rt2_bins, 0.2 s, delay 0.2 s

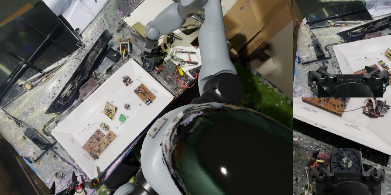R 399 -356 21, -8 25 -96, 96 29 0, 94. L 292 459 223, 74 -31 -60, -38 -93 1, 102. Camera 101 35 1076, 14 -17 -97, -78 -63 0

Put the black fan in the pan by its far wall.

0 127 128 127 128 128 128 16 128 128 128 128 128 128 0
